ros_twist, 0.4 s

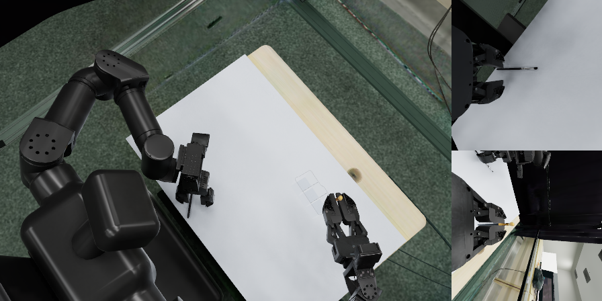R 517 -233 234, 48 83 -27, 86 -50 -1, 6. L 236 16 38, -17 -17 -97, 71 -70 0, 36. Camera 172 -207 1325, 18 22 -96, 79 -61 0

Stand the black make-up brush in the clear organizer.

right_twist: {linear: {x: 0.001, y: 0.000, z: 0.000}, angular: {x: 0.00, y: 0.00, z: 0.00}}
right_gripper: {position: 0.000}
left_twist: {linear: {x: 0.024, y: 0.042, z: 0.000}, angular: {x: 0.00, y: 0.00, z: 0.00}}
left_gripper: {position: 0.038}
